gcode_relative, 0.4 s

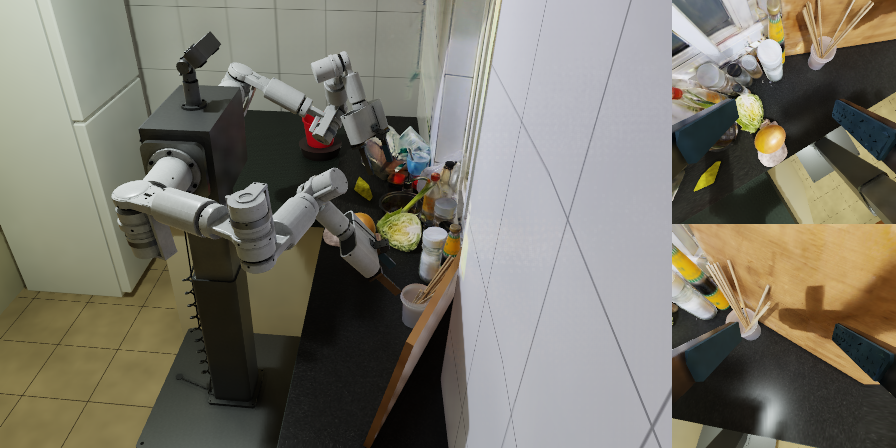R 545 -253 287, 64 10 -76, 15 -99 0, 94. L 493 161 382, 36 -21 -91, -52 -85 -1, 94. Camera 514 -1314 1165, -9 82 -56, 99 10 0

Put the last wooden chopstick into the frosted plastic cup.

M2
